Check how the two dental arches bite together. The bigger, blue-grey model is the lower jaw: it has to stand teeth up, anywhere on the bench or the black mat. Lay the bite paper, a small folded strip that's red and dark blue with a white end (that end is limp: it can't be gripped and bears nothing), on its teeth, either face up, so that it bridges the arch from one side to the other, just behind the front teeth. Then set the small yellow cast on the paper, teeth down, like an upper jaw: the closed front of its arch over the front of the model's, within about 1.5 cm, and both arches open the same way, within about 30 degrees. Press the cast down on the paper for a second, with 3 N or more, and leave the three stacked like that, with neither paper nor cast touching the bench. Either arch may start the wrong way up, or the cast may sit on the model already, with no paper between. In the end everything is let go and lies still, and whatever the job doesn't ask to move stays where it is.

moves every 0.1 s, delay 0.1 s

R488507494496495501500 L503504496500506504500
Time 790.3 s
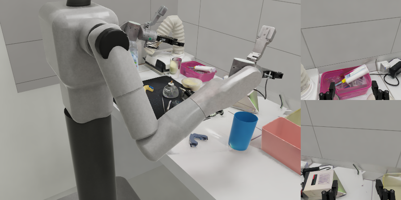C529 R603599479565526572574503432070e496617400 L534606593589530534536500407070e413627547

R475514488493490502500 L506507492500511507500
R478514485492492501500 L506506496501509506500
R478516485492492501500 L506506495501510507500
R473517485491489502500 L507509491500512508500
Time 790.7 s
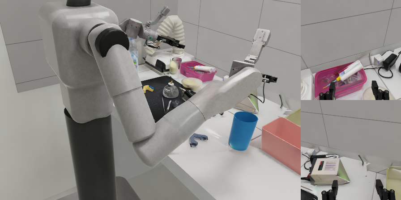C529 R594604475555534577582499442070e494614392 L536609589590538520521502402070e413623555

R477515485492491502500 L506505496501510507500
R477514485492491501500 L506506495501510507500e499480529
R472516485491489502500 L506507493501512508500
R478515486492491502500 L504507496501510507500
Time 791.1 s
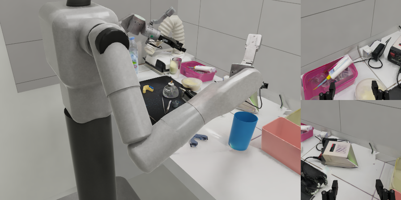C529 R584609469542544579589495456070e492609382 L538612586588547506504504400070e413617565

R477515486492491501500 L504506497501510507500
R472517485492489501500 L504507494500512508500
R477515486493491502500 L504505497501509507500
R477516485492492502500 L503504497501509507500
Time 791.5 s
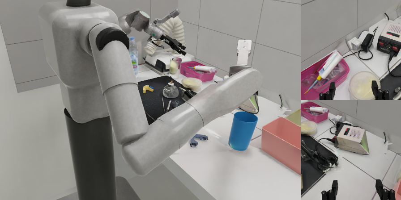C529 R574615464530553580595493468070e489603373 L540615583583556493489504401070e415608575

R473516484491489502500 L502506494500512508500e505470523
R476515487492491501500 L501504498501510506500e504473520
R477516486492491501500 L500504500502509507500
R471517485491489502500 L500505496501512508500
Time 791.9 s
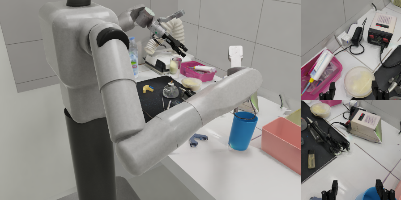C529 R565620459519561577598492482070e487596368 L540617580574564481473502404070e417599581

R477514486492491502500 L500502498501510506500
R476514486492491502500e498477485 L498503500503508507500
R473517484491489502500e498473483 L497505496504508510500
R475516486492490502500 L498502497503507508500
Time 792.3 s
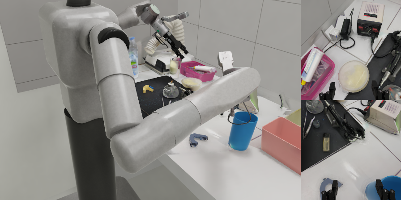C529 R555626454507570571600493497070e485590363 L539620578563573473460501408070e422591585

R475516486492491502500 L497501497505506508500
R472516484491489502500 L493503496507505511500
R475514487493491502500e501474489 L495501495506504509500
R476514487493491502500e502471489 L494500496507505509500e510474506
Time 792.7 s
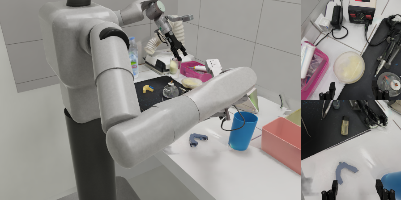C529 R545631449496576565599496511070e484583359 L537620576551582474453502412070e427583587

R470518483490488502500 L489502496508505511500e510469506
R474515486492490502500 L490500499507504509500
R487507494496496502500 L487500499508505511500
R496502498e504484496 L482501498510506514500
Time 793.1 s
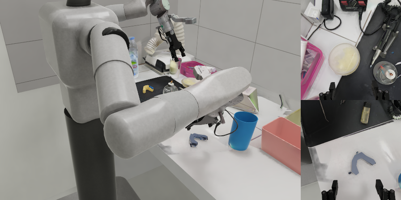C529 R537636444487582556598500522070e485575356 L531622575536591480447502415070e431572589

Re505482496 L481498496511508514500
R498503498 L480498497511508514500e513458499
R498502499 L481498497510507514500e513458497
L483497502510505512500
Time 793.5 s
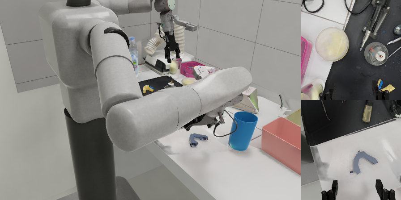C529 R536636444487582555597501522070e486571355 L523622573515598490437502422070e435561588

Re502490498 L487497500507504509500
Re503488498 L493499500504502505500
R499502499 L494499500504502504500
L493500499503503505500e505481495
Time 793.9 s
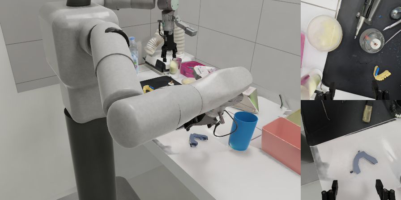C529 R536636444487582555598501522070e487570355 L519622573506600497435501424070e439551587

L492499499504503505500
L493498502505502505500
L493499499504503505500
Re502490499 L494499499503503505500
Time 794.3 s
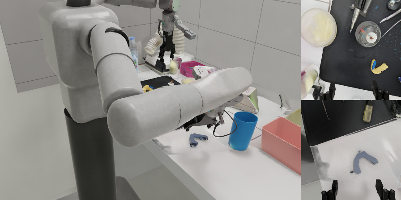C529 R536636444487582555597501522070e487569355 L516622572498600502431500427070e441546585

Re502491499 L496499500502501503500
R499501498
hold
hold
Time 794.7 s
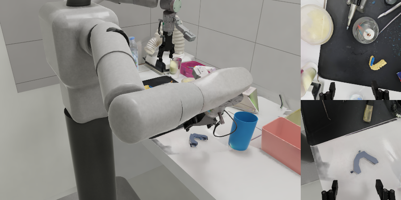C529 R536636444487582555597501522070e487567355 L515622572496600503431500428070e442543584

hold
hold
R500500502e500500500
R499501506501499500500e502501501
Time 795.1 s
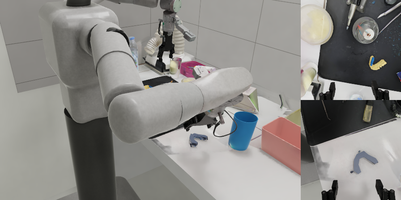C529 R536636444487582555598501522070e488568355 L515622572496600503431499428070e442543584

R497502511e506502502
R497503516502499500500e509503504
R495504520502498501500e513503505
R495504523e516503506
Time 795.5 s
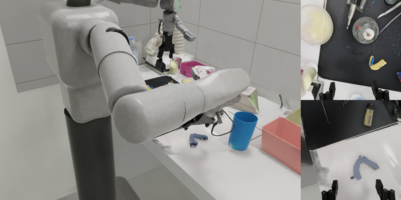C529 R534638450485581557597502524070e491568356 L515622572496600503431499428070e442543584

R496504523501498500500e518502507
R495504522500497500500e518500507
R496505519e519497508
R498505517498499498500e518495508
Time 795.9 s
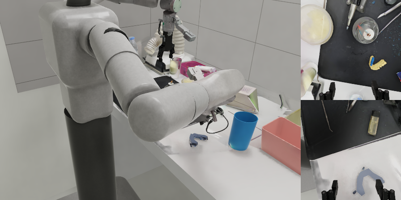C529 R532641458483581556597503526070e497568359 L515622572496600503431499428070e442543584

R499507512497499498500e517493507
R500507508496499498500e516491507
R503507502495500497500e514489506
R506506498495501497500e511487505
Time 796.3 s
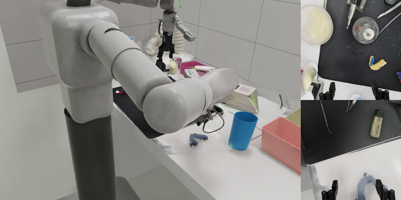C529 R531646460484584551597503526070e503565361 L515622572496600503431499428070e442543584

R506507495495502497500e509487504
R508506492494503497500e507487503
R508505490495502497500e505488502
R509503491496502496500e503489501
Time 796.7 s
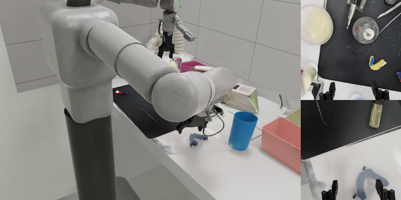C529 R533649457488589545597502522070e506561362 L515622572496600503431499428070e442543584

R507503491496503497500e501491500
R504502493497502498500e501494500
R503501496e500496500
R502500498e500498500
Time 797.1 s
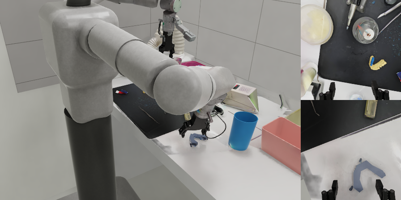C529 R535651454492591542598500520070e507558363 L515622572496600503431499428070e442543584

hold
hold
hold
hold
R500502500499501500460
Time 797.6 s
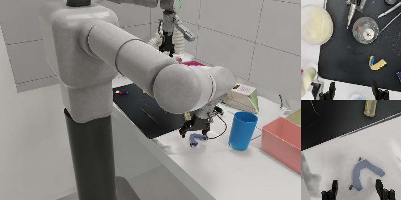C529 R535651454492591542598500520070e507558363 L515622572496600503431499428070e442543584

R500505501499502500460
R499506502500502500470
R499507502500501501488 Le501489496
R498509501 Le501486495
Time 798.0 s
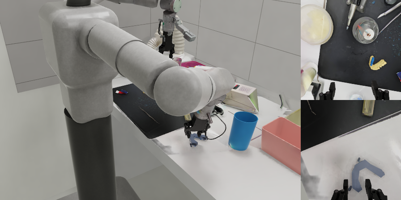C529 R535653454493591541598500517029e507560363 L515622572495600503431499428070e442542583

R498511501 L501499504
R498512502
R498513502
R498512502 Le501484494
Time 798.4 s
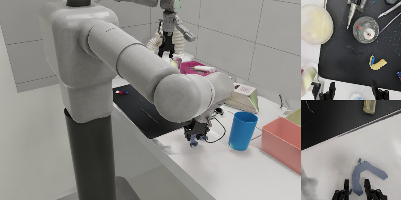C529 R535656455492591541598500517029e507564363 L515622572495600503431499428070e443540582

R498511502 Le501482493
R499507501500500500471 L500498505
R499503500500500500471
R499501500500500500482
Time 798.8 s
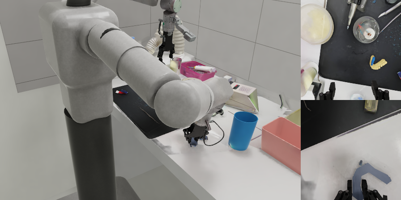C529 R535659455492591541598500517016e507566364 L515622573496600504430500428070e443537581

R499501500500500500484
R499501500500500500484
R499501500500500500484
R498489504501501502490 L501498490492499498460
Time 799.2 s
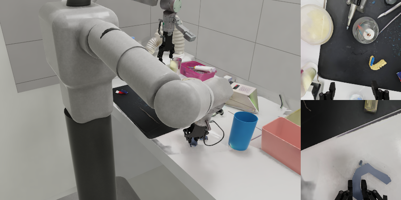C529 R535658456492591541599501517016e507565364 L515622571496600502431498428064e442537582

R497476507502502504490 L502496480484498497460
R498474512505505508490 L502495478481498497470
R498480513507508512490 L502495477481498497490e492501504
R498485514508509514490 L502496477480497497500e493501504
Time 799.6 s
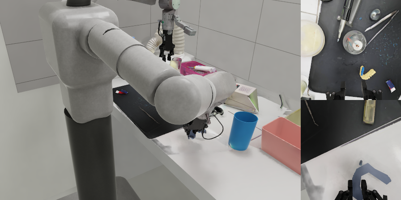C529 R533651459485586548599512510016e508564364 L516620562499597478432483429029e440539584

R498486517508509514490 L502495482482497497500
R497486518508509514490 L502496481482497497500
R496486518508509514490 L502496477481497497500
R496486517508509515490 L502496477480497497500
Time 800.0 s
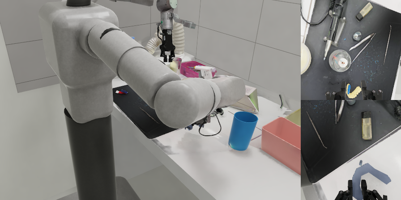C529 R532645467475576560595531500016e508567364 L517618554505588454433468433029e437543586

R495487517508509515490 L502495477480498497500
R496487517508509514490 L502495478480498497500e495512504
R496487517508509515490 L502495477480497497500e496513504
R496487517507509515490 L501498480482497498500
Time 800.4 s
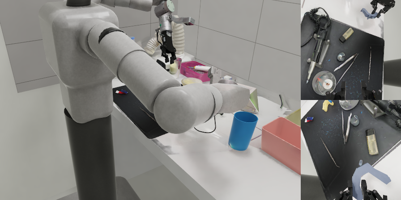C529 R530638475469560574584553492016e507571365 L518615543511569428434451443029e435550588

R496488517507509515490 L501497478481498498500
R495487517508509514490 L501496477481498497500
R495488517508509515490 L501496478481497497500
R495487517508508515490 L501496478480497498500
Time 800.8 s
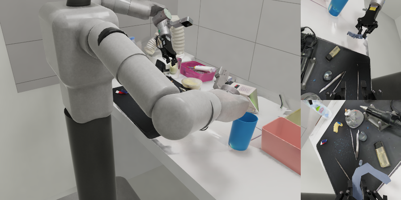C529 R528633481468546583572569490016e506575366 L519612535515550415433442454029e434556589

R495487517508509515490 L501496477480498498500
R495487517508509514490 L500499487489499499500
R493488517508508514490 L499501496497500500500
R493487518508508515490
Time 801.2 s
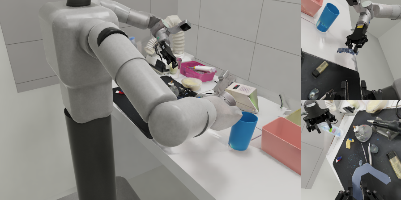C529 R527627488471529591555583490016e505579366 L519612529517535408433436463029e433562589

R494486518508509515490
R494485518508509515490
R493486517508508515490
R493486517509508515490
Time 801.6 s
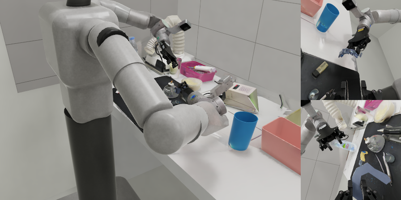C529 R526621495479513597535594495016e502585367 L519612529517535408433436463029e433562589

R494486517509509515490
R493486518508509515490
R493485518508508515490
R493485517509508515490
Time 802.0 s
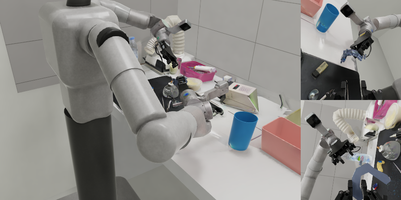C529 R525616502491499600514599503016e497591368 L519611529517535408433436463029e433562589

R493485517509509515490
R492486518508509516490
R492485518509508516490
R493485516508508514490
